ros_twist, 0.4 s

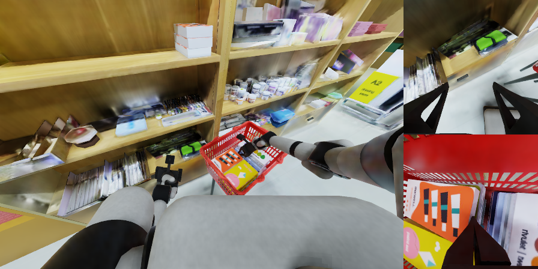R 534 -185 -530, 14 49 -86, 66 -69 -29, 0. L 400 247 -494, 75 13 -64, 0 -98 -20, 89. Base. Camera 66 60 138, 70 1 -72, 1 -100 0

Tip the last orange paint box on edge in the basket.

right_twist: {linear: {x: -0.002, y: 0.015, z: 0.099}, angular: {x: -0.16, y: -0.03, z: 0.04}}
right_gripper: {position: 0.000}
left_twist: {linear: {x: 0.000, y: 0.000, z: 0.000}, angular: {x: 0.00, y: 0.00, z: 0.00}}
left_gripper: {position: 0.089}
cmd_vel: {linear: {x: 0.000, y: 0.000}, angular: {z: 0.000}}
